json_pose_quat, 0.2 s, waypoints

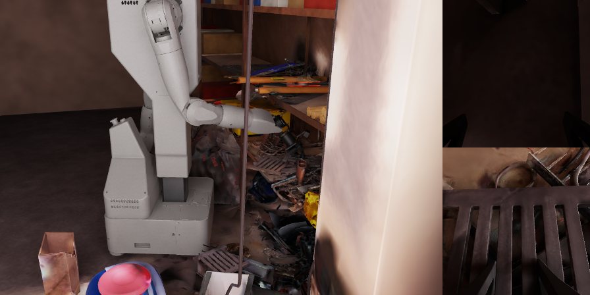R 640 -21 486, 63 -17 -76, -23 -97 3, 37. L -140 358 161, 48 1 -88, 1 -100 0, 89. Base. Head -18 71. Camera 328 -1914 1222, -4 94 -34, 100 5 0
{"right": {"position": [0.640, -0.021, 0.486], "rotation": [0.055, 0.931, -0.102, 0.345], "gripper": 0.037}, "left": {"position": [-0.140, 0.358, 0.161], "rotation": [0.002, -0.968, -0.003, -0.250], "gripper": 0.089}, "base": [0.000, 0.000, 0.000], "head": [-0.311, 1.242]}

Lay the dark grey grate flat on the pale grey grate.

{"right": {"position": [0.640, -0.021, 0.492], "rotation": [0.057, 0.934, -0.096, 0.341], "gripper": 0.000}, "left": {"position": [-0.142, 0.354, 0.160], "rotation": [-0.001, -0.969, -0.003, -0.248]}, "head": [-0.311, 1.240]}
